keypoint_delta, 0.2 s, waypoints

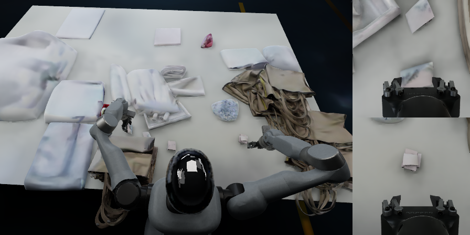R 543 1201 549, 2 97 25, 100 -1 -3, 68. L -350 1317 758, 1 100 0, -25 1 -97, 68. Camera 1343, 1 84 55, 100 -2 0

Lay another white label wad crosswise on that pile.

R500500500496500500505500499 L504493496499501505500501495
